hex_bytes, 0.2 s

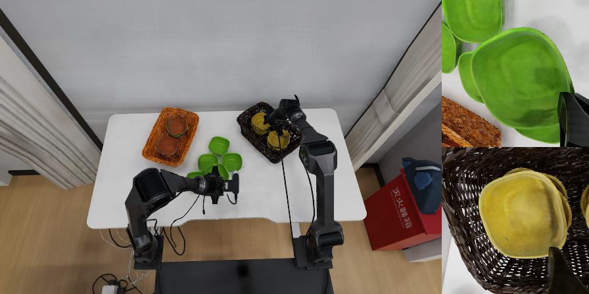R 207 1020 700, -21 95 25, 40 31 -86, 27. L -30 1044 425, -3 92 39, -1 39 -92, 2. Camera 1152, -1 87 50, 100 1 0

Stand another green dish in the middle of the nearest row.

800800800800800800BBF817876904806805816FFF
